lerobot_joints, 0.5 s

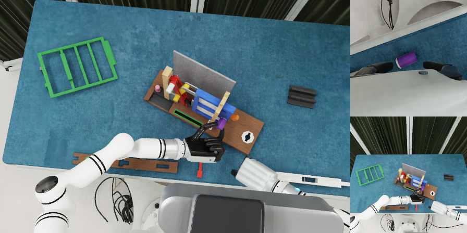R joints 28 -72 -3 -86 -129 53 -12, 261 -209 39, 5 3 -100, 33 94 4, 44, tips -9 69 134, -8 134 140, -15 90 84, -33 89 79, -52 94 76. L joints -40 -121 -56 -62 -131 38 60, 397 -103 138, 80 -54 25, -30 -73 -61, 16, tips -7 73 134, -5 114 140, 6 84 87, 23 85 82, 42 91 79. Camera 202 15 1118, 21 2 -98, 10 -99 0
{"right_j1.pos": 27.6, "right_j2.pos": -71.7, "right_j3.pos": -2.5, "right_j4.pos": -85.7, "right_j5.pos": -128.9, "right_j6.pos": 52.9, "right_j7.pos": -11.8, "right_grip.pos": 43, "right_thumb_x.pos": -8.9, "right_thumb_y.pos": 69.4, "right_thumb_z.pos": 133.8, "right_index_x.pos": -8.3, "right_index_y.pos": 134.2, "right_index_z.pos": 140.0, "right_middle_x.pos": -14.6, "right_middle_y.pos": 89.6, "right_middle_z.pos": 84.0, "right_ring_x.pos": -32.6, "right_ring_y.pos": 89.0, "right_ring_z.pos": 79.4, "right_little_x.pos": -51.7, "right_little_y.pos": 94.3, "right_little_z.pos": 76.5, "left_j1.pos": -39.7, "left_j2.pos": -120.8, "left_j3.pos": -56.1, "left_j4.pos": -61.9, "left_j5.pos": -131.2, "left_j6.pos": 37.7, "left_j7.pos": 59.8, "left_grip.pos": 16, "left_thumb_x.pos": -7.3, "left_thumb_y.pos": 73.0, "left_thumb_z.pos": 133.5, "left_index_x.pos": -5.0, "left_index_y.pos": 113.7, "left_index_z.pos": 140.0, "left_middle_x.pos": 5.5, "left_middle_y.pos": 83.8, "left_middle_z.pos": 86.6, "left_ring_x.pos": 23.4, "left_ring_y.pos": 85.1, "left_ring_z.pos": 81.9, "left_little_x.pos": 41.8, "left_little_y.pos": 91.1, "left_little_z.pos": 78.9}

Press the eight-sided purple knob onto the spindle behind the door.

{"right_j1.pos": 11.6, "right_j2.pos": -73.8, "right_j3.pos": 8.1, "right_j4.pos": -101.0, "right_j5.pos": -109.1, "right_j6.pos": 40.4, "right_j7.pos": -31.8, "right_grip.pos": 42, "right_thumb_x.pos": -8.9, "right_thumb_y.pos": 69.7, "right_thumb_z.pos": 133.7, "right_index_x.pos": -8.2, "right_index_y.pos": 134.0, "right_index_z.pos": 140.0, "right_middle_x.pos": -14.6, "right_middle_y.pos": 89.6, "right_middle_z.pos": 84.1, "right_ring_x.pos": -32.6, "right_ring_y.pos": 89.0, "right_ring_z.pos": 79.3, "right_little_x.pos": -51.7, "right_little_y.pos": 94.3, "right_little_z.pos": 76.4, "left_j1.pos": -40.5, "left_j2.pos": -119.8, "left_j3.pos": -54.1, "left_j4.pos": -61.9, "left_j5.pos": -134.5, "left_j6.pos": 36.6, "left_j7.pos": 61.6, "left_grip.pos": 0, "left_thumb_x.pos": -7.3, "left_thumb_y.pos": 72.8, "left_thumb_z.pos": 133.6, "left_index_x.pos": -5.0, "left_index_y.pos": 113.7, "left_index_z.pos": 140.0, "left_middle_x.pos": 5.5, "left_middle_y.pos": 83.8, "left_middle_z.pos": 86.6, "left_ring_x.pos": 23.4, "left_ring_y.pos": 85.1, "left_ring_z.pos": 81.9, "left_little_x.pos": 41.8, "left_little_y.pos": 91.1, "left_little_z.pos": 78.9}
